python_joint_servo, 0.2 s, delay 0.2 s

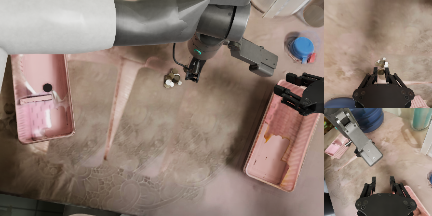R joints -18 65 16 -115 53 44 46, 370 -226 184, 38 73 -57, 75 -60 -27, 34. L joints -93 2 108 -75 -42 62 -53, 401 -56 82, 0 0 -100, -100 9 0, 18. Camera 145 25 847, 20 -4 -98, 16 -98 8
right.servo_j([-0.318, 1.137, 0.285, -2.002, 0.934, 0.760, 0.809])
right.gripper.move(0.034)
left.servo_j([-1.620, 0.040, 1.878, -1.317, -0.727, 1.074, -0.926])
left.gripper.move(0.018)

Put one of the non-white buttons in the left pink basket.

right.gripper.move(0.033)
left.servo_j([-1.636, 0.038, 1.894, -1.317, -0.762, 1.068, -0.910])
left.gripper.move(0.013)
